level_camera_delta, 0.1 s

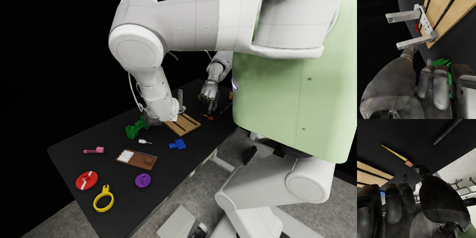R 188 507 806, 3 100 -6, 67 2 75, 32, tips -47 -75 198, -44 -116 198, -24 -79 96, -4 -83 91, 16 -88 80. L -101 457 709, 31 56 77, -81 58 -9, 48, tips -48 67 199, -48 125 199, -25 76 99, -5 79 94, 14 82 85. Camera 564, 0 57 82, 100 0 0

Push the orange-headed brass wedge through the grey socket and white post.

R500508500501500501502t500499500i500501500 L500500500500500500499t500500500i500500500
